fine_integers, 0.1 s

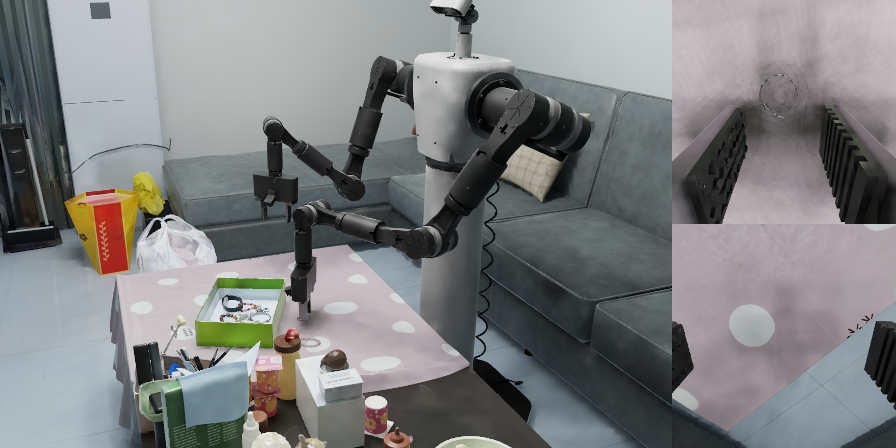R 465 -323 188, 1 0 -100, 72 -69 1, 80. L 484 40 26, -1 0 -100, -50 -87 0, 34. Camera 984 1680 916, -32 -88 -34, -94 34 0
46481,-32317,18807,28865,12257,90,7979,48437,4000,2628,-30333,8117,115,3392

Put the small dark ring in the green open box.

46485,-32310,18807,28861,12262,92,7990,48415,3947,2542,-30345,8082,-78,3376
